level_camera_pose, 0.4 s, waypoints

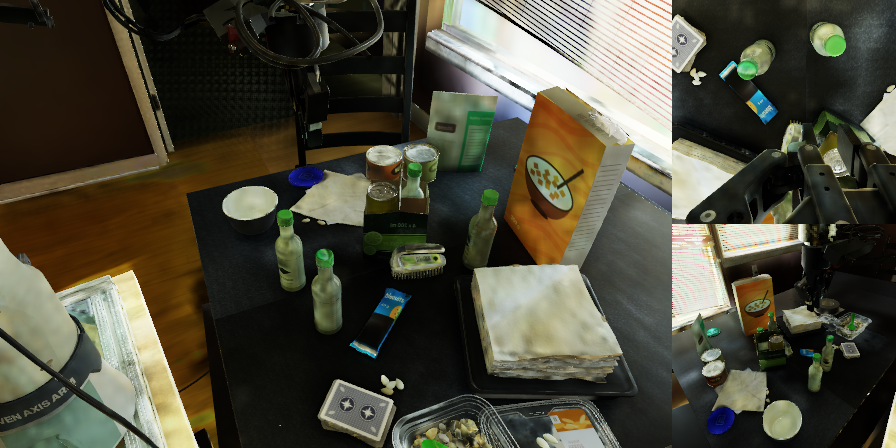R -43 305 560, 6 100 -4, -33 6 94, 22. Camera 623, -2 65 76, 100 3 0
R489576390506600496467506594022

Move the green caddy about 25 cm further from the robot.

R508599421537591482505518598022
